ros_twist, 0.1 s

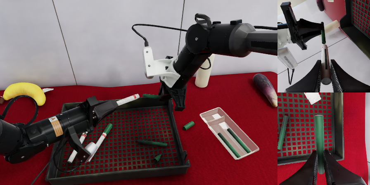R 419 -86 139, 22 31 -93, 97 1 24, 8. L 366 58 166, 54 -83 -16, 28 36 -89, 13. Camera -16 6 570, 73 -4 -69, -8 -100 -3

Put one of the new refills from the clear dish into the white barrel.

right_twist: {linear: {x: 0.004, y: 0.050, z: 0.014}, angular: {x: 0.08, y: 0.00, z: -0.01}}
right_gripper: {position: 0.000}
left_twist: {linear: {x: 0.004, y: -0.001, z: 0.003}, angular: {x: 0.00, y: 0.00, z: 0.00}}
left_gripper: {position: 0.000}
